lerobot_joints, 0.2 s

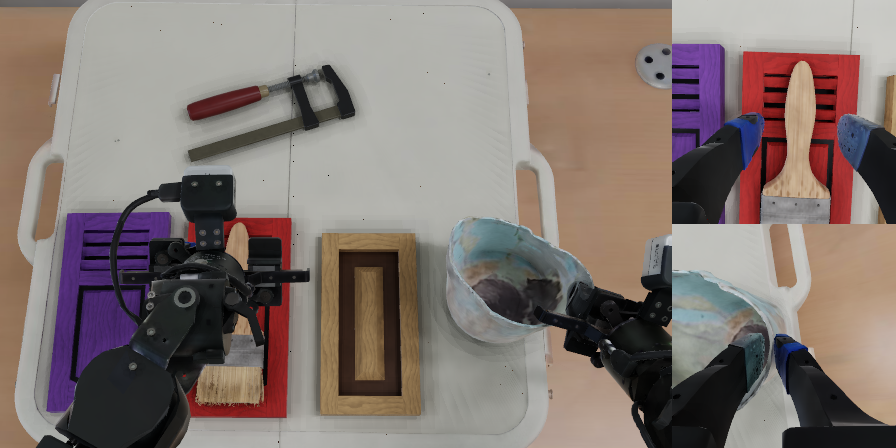R joints -1 30 2 77 51 4 -37, 331 -257 98, 68 17 -71, -14 -92 -36, 6. L joints -22 -6 32 68 -21 28 48, 371 79 78, 53 1 -85, 1 -100 0, 48. Camera 130 -31 832, 34 0 -94, 1 -100 0
{"right_j1.pos": -0.9, "right_j2.pos": 30.1, "right_j3.pos": 2.3, "right_j4.pos": 77.4, "right_j5.pos": 51.4, "right_j6.pos": 4.2, "right_j7.pos": -37.3, "right_grip.pos": 6, "left_j1.pos": -22.3, "left_j2.pos": -5.9, "left_j3.pos": 32.1, "left_j4.pos": 67.6, "left_j5.pos": -21.0, "left_j6.pos": 28.3, "left_j7.pos": 48.5, "left_grip.pos": 52}

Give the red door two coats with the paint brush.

{"right_j1.pos": -1.0, "right_j2.pos": 29.8, "right_j3.pos": 1.9, "right_j4.pos": 77.2, "right_j5.pos": 51.0, "right_j6.pos": 4.3, "right_j7.pos": -36.8, "right_grip.pos": 0, "left_j1.pos": -19.2, "left_j2.pos": -11.0, "left_j3.pos": 33.0, "left_j4.pos": 82.1, "left_j5.pos": -19.2, "left_j6.pos": 31.5, "left_j7.pos": 58.3, "left_grip.pos": 52}
